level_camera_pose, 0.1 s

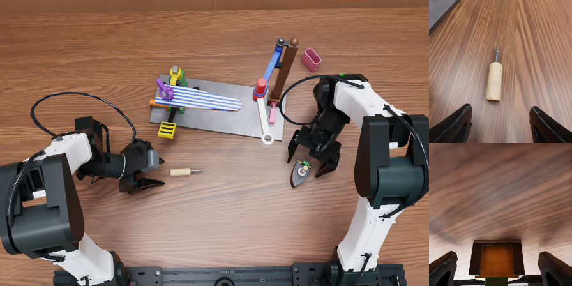R 231 891 246, -24 86 -45, 88 0 -47, 74. L -133 869 223, 81 58 2, 11 -11 -99, 51. Camera 912, 0 95 33, 100 0 0
R558723312476586455588500453074 L467717306581558502511489401051

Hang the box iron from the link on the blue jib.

R558723312476586455588500453075 L466716308582558504504500400052
